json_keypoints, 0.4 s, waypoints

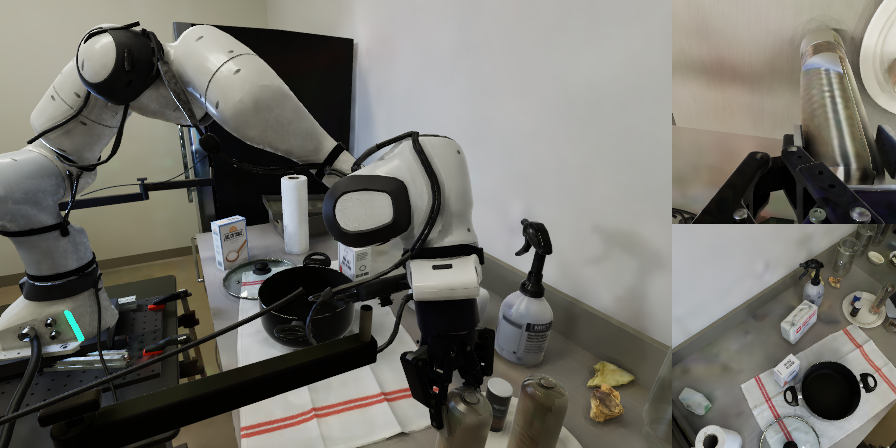R 521 -580 190, -3 -35 -94, 99 9 -6, 54. Camera 258 -797 564, 38 85 -36, 91 -41 0
{"arm": {"points": [524.6, -538.1, 302.8, 484.7, -583.6, 192.8, 558.0, -576.9, 188.1]}}

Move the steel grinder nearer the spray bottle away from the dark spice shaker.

{"arm": {"points": [524.8, -542.1, 286.3, 506.5, -586.2, 175.0, 540.4, -583.4, 173.5]}}
